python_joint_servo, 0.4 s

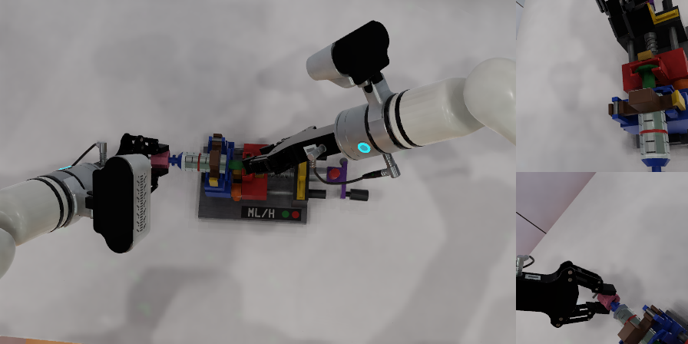R joints 54 96 -121 -55 -79 -62 160, 376 13 137, -2 67 -74, 61 -58 -54, 29. L joints -11 -100 109 97 134 55 -107, 383 151 84, 46 -39 -80, -86 1 -50, 24. Camera 158 9 917, 25 1 -97, 4 -100 0
right.servo_j([0.935, 1.684, -2.108, -0.956, -1.387, -1.089, 2.787])
right.gripper.move(0.029)
left.servo_j([-0.200, -1.746, 1.901, 1.687, 2.339, 0.967, -1.871])
left.gripper.move(0.024)

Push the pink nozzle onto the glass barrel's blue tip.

left.servo_j([-0.207, -1.768, 1.911, 1.697, 2.368, 0.979, -1.895])
left.gripper.move(0.012)
